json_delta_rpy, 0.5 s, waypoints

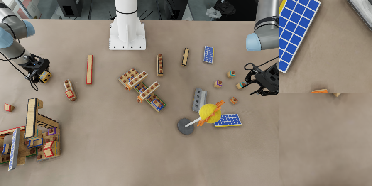R 348 -496 11, -1 0 -100, 94 -35 -1, 64. L 543 598 152, 0 0 -100, -89 -46 0, 43. Camera 800 5 697, -43 7 -90, 6 100 5

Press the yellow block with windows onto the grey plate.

{"right": {"position": {"x": 0.6, "y": -0.4, "z": 1.9}, "rotation": {"roll": 0.0, "pitch": 0.0, "yaw": -0.1}, "grip": 0.27}, "left": {"position": {"x": -1.0, "y": -2.6, "z": 0.4}}}
